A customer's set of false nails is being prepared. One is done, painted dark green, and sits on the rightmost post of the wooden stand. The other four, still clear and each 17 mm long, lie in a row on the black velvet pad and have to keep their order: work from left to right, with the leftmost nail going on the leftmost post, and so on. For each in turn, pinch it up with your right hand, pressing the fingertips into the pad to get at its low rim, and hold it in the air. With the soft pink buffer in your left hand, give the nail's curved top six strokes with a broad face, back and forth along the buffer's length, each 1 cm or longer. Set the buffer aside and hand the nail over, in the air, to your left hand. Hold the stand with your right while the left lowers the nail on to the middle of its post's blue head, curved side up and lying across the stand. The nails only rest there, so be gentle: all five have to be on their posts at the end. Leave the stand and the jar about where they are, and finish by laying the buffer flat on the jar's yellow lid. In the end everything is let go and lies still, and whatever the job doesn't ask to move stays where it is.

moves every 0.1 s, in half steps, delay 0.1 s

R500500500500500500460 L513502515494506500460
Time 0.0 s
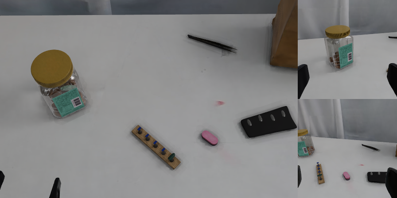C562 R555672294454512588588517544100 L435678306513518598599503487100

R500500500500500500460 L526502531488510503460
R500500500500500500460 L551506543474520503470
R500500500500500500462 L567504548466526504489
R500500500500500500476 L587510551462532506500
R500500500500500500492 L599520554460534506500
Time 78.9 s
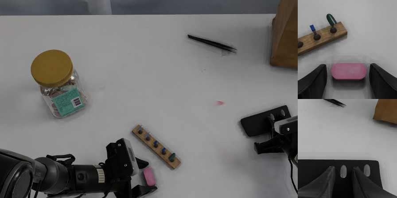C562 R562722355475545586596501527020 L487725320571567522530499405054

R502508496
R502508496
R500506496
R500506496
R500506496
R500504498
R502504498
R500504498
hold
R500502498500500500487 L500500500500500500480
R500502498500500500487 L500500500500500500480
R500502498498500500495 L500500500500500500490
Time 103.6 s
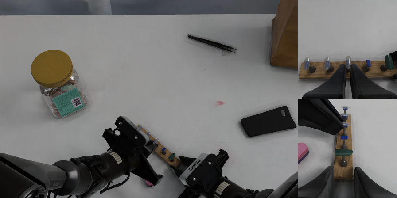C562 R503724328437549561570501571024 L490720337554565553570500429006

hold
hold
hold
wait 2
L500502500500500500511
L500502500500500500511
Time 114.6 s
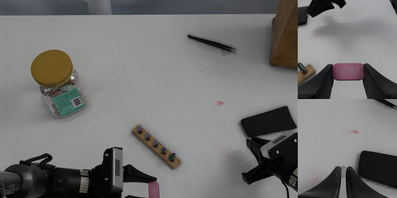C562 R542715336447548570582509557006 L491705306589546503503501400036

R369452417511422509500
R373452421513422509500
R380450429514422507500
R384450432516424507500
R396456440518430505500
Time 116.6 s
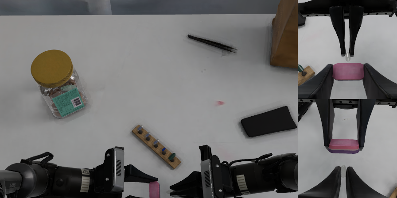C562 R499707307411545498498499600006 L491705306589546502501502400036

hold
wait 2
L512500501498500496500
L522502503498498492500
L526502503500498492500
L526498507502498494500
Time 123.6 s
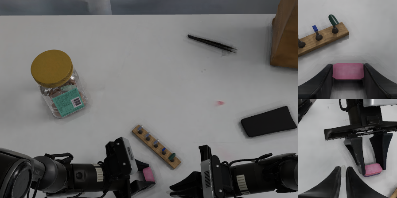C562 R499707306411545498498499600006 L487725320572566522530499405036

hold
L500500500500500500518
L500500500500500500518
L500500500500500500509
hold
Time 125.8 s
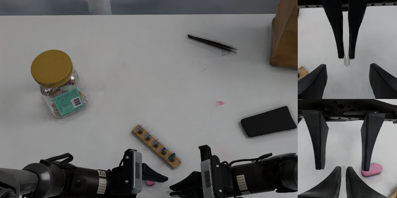C562 R499707306411545498498499600006 L496710306584555502500502400054

L502496504
L502496504
L502496504
L502496504
hold
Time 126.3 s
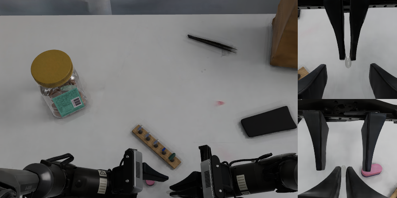C562 R499707306411545498498499600006 L497710306584554502502502400054

hold
hold
L502500498500500500460
L502500498500500500460
L500502498500500500468
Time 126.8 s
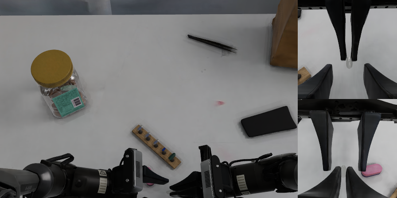C562 R499707306411545498498499600006 L497710307584554503502502400029

L500502498500500500487
hold
hold
hold
R500500500500500500533
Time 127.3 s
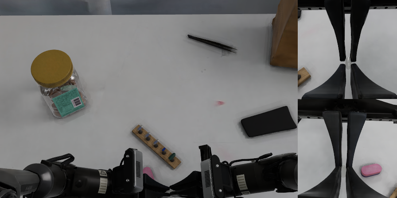C562 R499707307411545498498499600006 L497710306584554503502502400006

R500500500500500500533 L498502498500500500507
R500500500500500500519
L498502496
hold
hold
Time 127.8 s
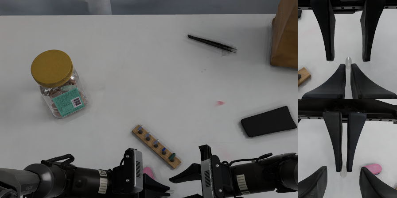C562 R499707307411545498498499600038 L497710306584554503503502400006

hold
R506500500
R510500499
R522502505498508502500
R535504510494514502500
R537510522490534505500 L491498517500484502500
R532514534488550507500 L480498533502466504500
R523518547490558505500 L477500557504448508500
R517520555492560502500 L478500575507438512500
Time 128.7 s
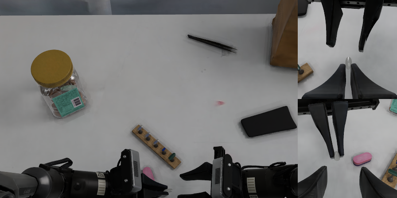C562 R504708309410543510513505599038 L496710307584554507509501400006

R511528555496558498500 L483500583505436512500
R509536554498554494500 L485500585501436512500
R507548548499550488500 L489504581495438510500
R504554544499548486500 L492506579492442508500
R502558536499544484500 L498508568488448505500
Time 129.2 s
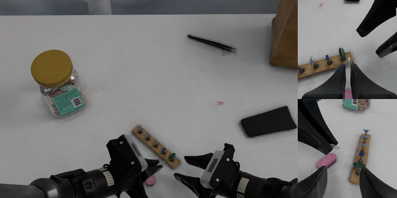C562 R505711321420542544551507586038 L492712322568560541549504413006

R502558530499540484500 L499518556482454503500
R501540520499526488500 L502522538486472503500
R505526510497512490500 L506524528492486502500
R504518504498504494500 L507514516
R504516500498500494500 L508504508
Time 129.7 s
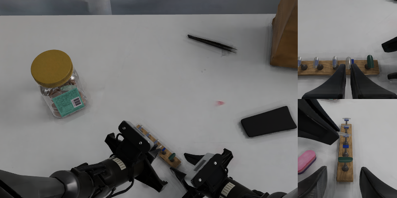C562 R504718327436546561570502572038 L492716332553566553571500430006

R504514498 L508496506
R504514498 L508492506
R502512498 L508492506
R502508500 L508492506
R502504500 L506494504
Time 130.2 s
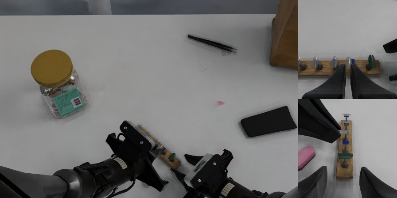C562 R504719326436548561569501572038 L492717333552567553571500430006

L502498502
hold
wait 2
R496506504 L502504500
R494510508 L504508500
R495508510 L504510500
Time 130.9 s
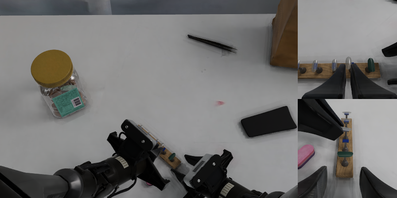C562 R504721327437549560569501572038 L493716333553566553571500430006

R494508508 L504512500
R494510508 L506510500
R496508508 L508506502
R496504508 L506500502
R496504508 L504498504
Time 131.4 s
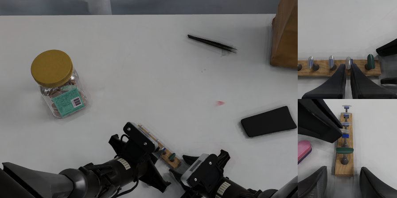C562 R503724327437550560569501572038 L493719333552568553571500430006

R496500508 L504496502
R498494506 L504496502
R498492506 L504496502
R500492506 L502498502
R500492506
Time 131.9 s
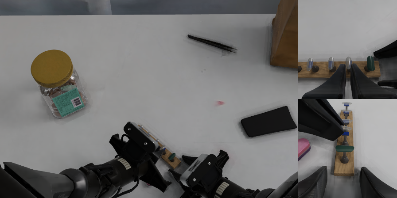C562 R503725328437550560569501572038 L494719333552567553571500430006

R500492506
R498494504
R498496502
hold
hold
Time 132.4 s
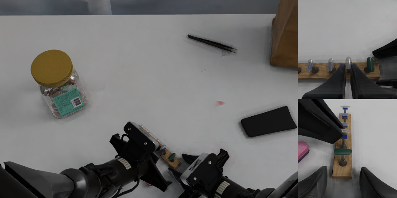C562 R503724329437549560570501572038 L494719333553566553571500430006

hold
R500500500500500500483 L500502498
R500500500500500500483 L502504496
R500500500500500500491 L502504496
L500502496
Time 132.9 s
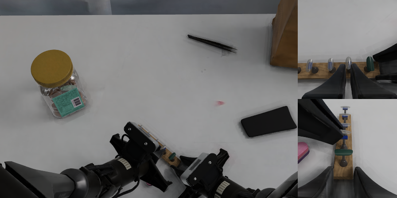C562 R503724329437548561570501572024 L494719333553566553571500430006

L500502496
L500502496
L500502496
hold
hold
hold
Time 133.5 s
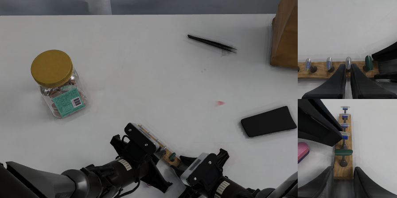C562 R503724329437548561570501572024 L494719333553566553571500430006

hold
hold
hold
hold
L500502500
L500504500
L500504500
L500504500
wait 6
L500500500500500500514
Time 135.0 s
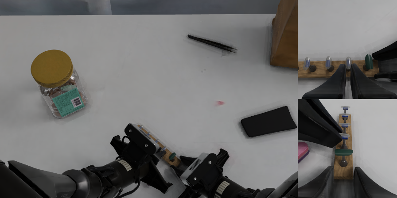C562 R503724329437548561570501572024 L494720332553566553571500430006

L500500500500500500511
hold
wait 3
L498498498
L496494496
L489486491
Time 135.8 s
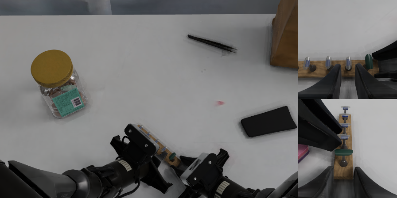C562 R503724329437548561570501572024 L494720332552566553571500430017

L485476487
L487478489
L492488494
L494496498
L496498498
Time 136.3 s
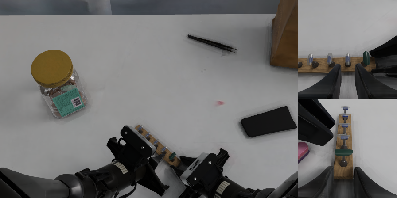C562 R503724329437548561570501572024 L493717331553566554571500430017

L496498498
L496498500
L496498500
hold
hold
hold
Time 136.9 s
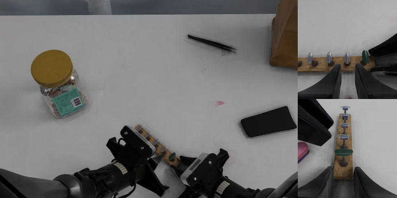C562 R503724329437548561570501572024 L492717330553566553571500430017

hold
hold
R500500500500500500511 L493492490502506500537
R500500500500500500511 L487486481506514502537
R511486489498500498507 L482488473508526502522
R523474479496500496500 L484492469510536499500
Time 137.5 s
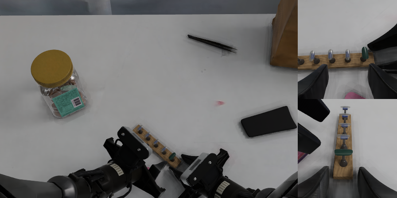C562 R503724329437548561570501572034 L490716329554566552568502427052

R532454466494500496500 L490498467508542498500
R538442460494500496500 L496504464504544496500
R534434462 L500512468500544494500
R528430468 L500522470494546494500
R519438477 L503530478492538494500
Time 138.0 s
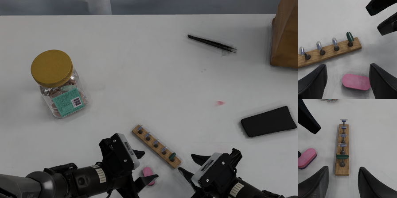C562 R508712324437549561570501571034 L487717323567565537545504411053

R515446481 L505532486494530494500
R511472485 L508520494498518494500
R507490490 L508508500500508494500
R504500492 L508500502502504496500
R504502494 L508498504
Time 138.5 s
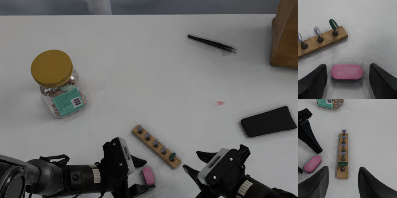C562 R510703322438550560570501572034 L486722320573565523531499405053

R502500494 L506498504
R502500494 L506498504
R502502496 L506500504
R502502496 L504500502
R502502496
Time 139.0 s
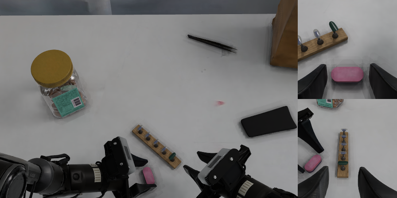C562 R510703322438550560570501571034 L487722320574564523531499405053

hold
hold
hold
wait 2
L498508502
L498514504
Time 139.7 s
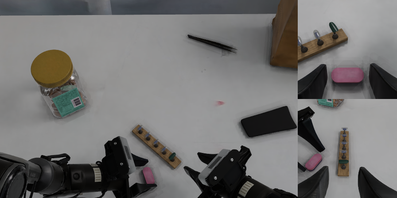C562 R511703321438551560570502571034 L487722320574564523530499405053

L498516502
L498514504
L498512504
L498510502
L498504502
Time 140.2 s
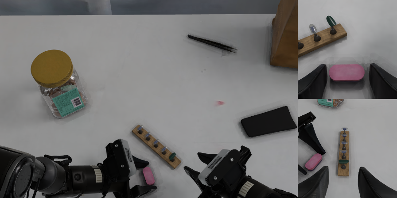C562 R511703321438551560570502572034 L487725320574564522529499404053

hold
hold
hold
L498500502500498500480
L498500500500498500480
